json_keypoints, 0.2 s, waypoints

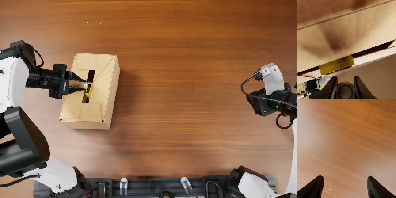R 269 -307 178, 46 18 -87, 35 -94 -1, 49. L 318 234 160, 9 -72 -69, 93 -18 31, 21. Camera 32 32 908, 30 -1 -95, -2 -100 0
{"right": {"points": [213.1, -329.1, 282.3, 256.7, -274.7, 178.6, 281.0, -339.5, 177.9]}, "left": {"points": [306.3, 320.2, 243.1, 336.6, 230.5, 166.6, 298.7, 237.7, 153.9]}}

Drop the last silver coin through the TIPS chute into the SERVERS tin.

{"right": {"points": [213.3, -329.1, 282.1, 256.5, -274.3, 178.5, 281.0, -339.7, 177.7]}, "left": {"points": [306.5, 317.3, 240.9, 329.6, 228.4, 162.4, 302.7, 233.8, 153.6]}}
